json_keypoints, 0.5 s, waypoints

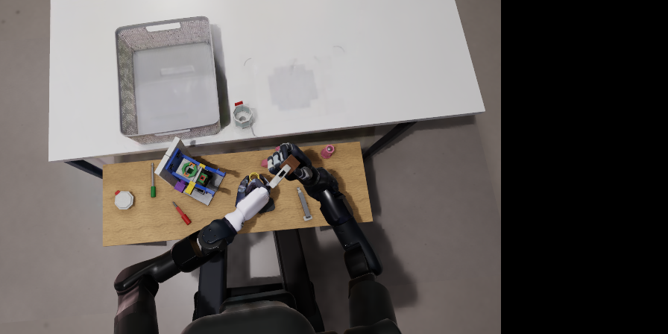R 373 -136 297, -20 -4 98, 86 47 19, 28, tips -55 89 160, -59 137 172, -48 91 112, -66 101 104, -85 106 97. L 407 -62 41, 93 -8 -35, -6 -100 6, 26, tips -5 94 163, -6 148 169, 13 109 112, 26 107 111, 47 108 113. Camera 208 -24 1061, 22 -3 -97, -16 -99 -1
{"right": {"points": [396.8, -131.8, 179.3, 352.7, -147.3, 292.3, 393.7, -125.0, 301.4], "thumb": [-54.6, 88.9, 160.0], "index": [-59.0, 136.8, 171.9], "middle": [-48.0, 90.7, 112.0], "ring": [-65.8, 100.6, 103.9], "little": [-84.5, 105.7, 96.6]}, "left": {"points": [294.9, -52.8, 82.2, 405.6, -85.1, 41.9, 408.4, -38.8, 39.2], "thumb": [-4.6, 94.3, 162.6], "index": [-5.7, 147.5, 169.5], "middle": [12.7, 109.1, 112.4], "ring": [26.4, 106.5, 111.1], "little": [46.8, 108.4, 113.3]}}

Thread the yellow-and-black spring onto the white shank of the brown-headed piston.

{"right": {"points": [396.7, -131.7, 179.3, 364.4, -140.7, 294.9, 381.7, -131.3, 298.7], "thumb": [-54.7, 88.5, 160.1], "middle": [-48.0, 90.7, 111.9]}, "left": {"points": [250.0, -48.6, 159.8, 358.9, -98.4, 147.0, 365.5, -79.6, 146.1]}}
